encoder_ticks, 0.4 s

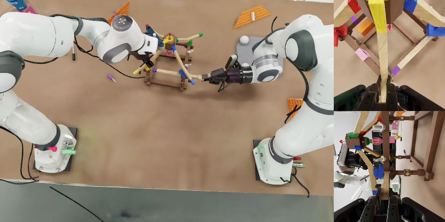R joints 18 28 -6 -144 95 88 -82, 322 -174 137, -14 99 1, 2 1 -100, 18. L joints -29 1 -21 -138 3 153 0, 359 99 188, 16 -20 -97, -79 -62 0, 12. Camera -262 -6 1205, 35 0 -94, 5 -100 2
2255,2365,1979,414,3132,3046,1114,18,1715,2060,1811,482,2079,3788,2052,12

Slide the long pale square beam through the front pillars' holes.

2259,2370,1988,423,3142,3050,1117,0,1715,2060,1811,482,2079,3788,2052,0
